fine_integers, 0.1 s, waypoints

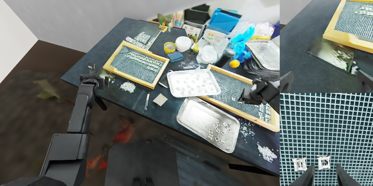R 495 -599 23, 9 -12 -99, -44 -90 6, 33. L 613 273 97, 85 8 -52, 1 -99 -14, 99. Base. Camera 220 24 602, 49 0 -87, 0 -100 0
49469,-59866,2284,29681,-6758,1782,3253,61337,27303,9657,-26350,959,-14666,9890,0,0,0

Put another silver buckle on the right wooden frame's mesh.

47310,-57685,5558,28832,-10430,1336,3324,61339,27296,9659,-26347,997,-14643,9881,2,0,22
